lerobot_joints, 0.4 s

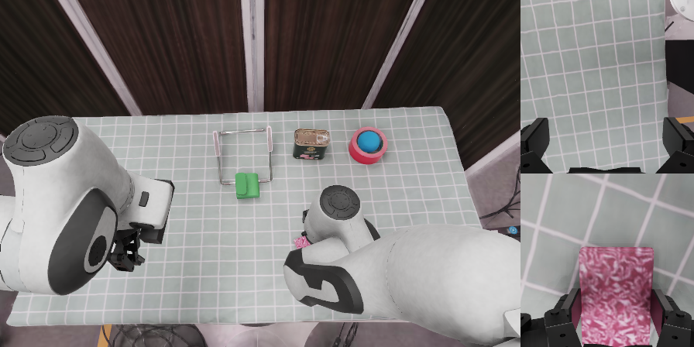R joints 12 13 7 -152 -7 165 45, 390 -105 19, 0 0 -100, -90 -43 0, 52. L joints -1 -39 -1 -154 -1 111 45, 319 241 289, -6 0 -100, -100 2 6, 85. Camera 192 9 907, 40 4 -92, 8 -100 -1
{"right_j1.pos": 11.9, "right_j2.pos": 13.2, "right_j3.pos": 7.4, "right_j4.pos": -152.2, "right_j5.pos": -6.5, "right_j6.pos": 165.3, "right_j7.pos": 44.9, "right_grip.pos": 61, "left_j1.pos": -0.6, "left_j2.pos": -39.4, "left_j3.pos": -0.9, "left_j4.pos": -154.1, "left_j5.pos": -0.6, "left_j6.pos": 111.3, "left_j7.pos": 45.0, "left_grip.pos": 100}

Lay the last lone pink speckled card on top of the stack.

{"right_j1.pos": 12.1, "right_j2.pos": 13.2, "right_j3.pos": 7.2, "right_j4.pos": -152.3, "right_j5.pos": -6.7, "right_j6.pos": 165.4, "right_j7.pos": 45.1, "right_grip.pos": 100, "left_j1.pos": -0.6, "left_j2.pos": -39.4, "left_j3.pos": -0.9, "left_j4.pos": -154.1, "left_j5.pos": -0.6, "left_j6.pos": 111.3, "left_j7.pos": 45.0, "left_grip.pos": 100}
